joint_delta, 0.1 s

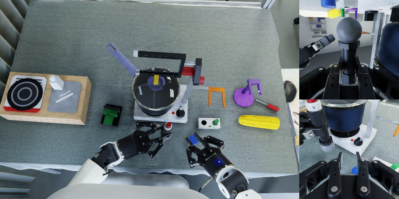R joints 22 -26 10 -116 68 -15 28, 311 -179 119, 72 47 -51, 54 -84 -1, 32. L joints -3 3 -33 -78 93 31 -18, 331 -86 146, 43 -90 7, 90 44 0, 26. Camera 122 -36 988, 36 1 -93, 4 -100 0

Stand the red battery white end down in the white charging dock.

R467450491425421462576499 L500500500500500500500474
